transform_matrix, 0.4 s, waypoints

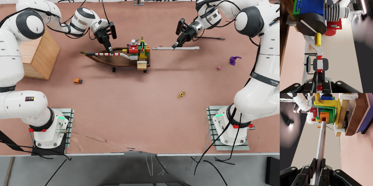R 418 -213 166, -69 72 0, -1 -1 -100, 16. L 378 165 178, -88 -47 2, 2 -1 100, 12. Camera -225 8 1027, 37 -1 -93, -2 -100 0
right matrix: 0.725 -0.008 -0.689 0.418 0.689 -0.006 0.725 -0.213 -0.010 -1.000 0.002 0.166; gripper: 0.016
left matrix: 0.467 0.021 -0.884 0.378 -0.884 -0.006 -0.467 0.165 -0.015 1.000 0.016 0.178; gripper: 0.012

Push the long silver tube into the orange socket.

right matrix: 0.725 -0.003 -0.688 0.417 0.688 -0.008 0.725 -0.207 -0.008 -1.000 -0.003 0.167; gripper: 0.000
left matrix: 0.466 0.019 -0.885 0.378 -0.885 -0.007 -0.466 0.164 -0.014 1.000 0.013 0.177; gripper: 0.000
